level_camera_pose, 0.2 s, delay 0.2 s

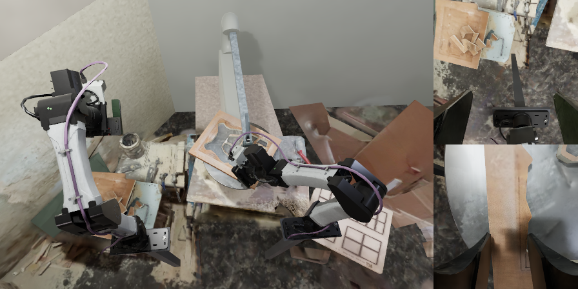R 94 971 395, -53 77 35, 56 1 83, 38. L -344 677 419, -2 87 48, 100 -1 6, 87. Camera 993, -1 87 49, 100 1 0
R523743349447577535556501583038 L414669355498587548600499506087

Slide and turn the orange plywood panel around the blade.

R523743349447577536557500582026
